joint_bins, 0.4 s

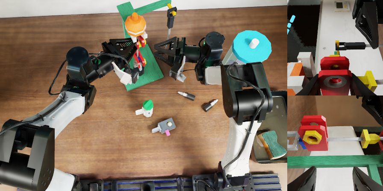R joints 4 126 63 64 -77 -87, 444 -51 176, 16 99 1, 1 -1 100, 43. L joints -15 94 48 45 41 92, 410 25 271, 57 -82 -1, -1 1 -100, 34. Camera -1 5 890, 36 0 -93, -4 -100 -1

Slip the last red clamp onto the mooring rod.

128 128 128 128 128 128 112 128 132 125 134 128 128 0
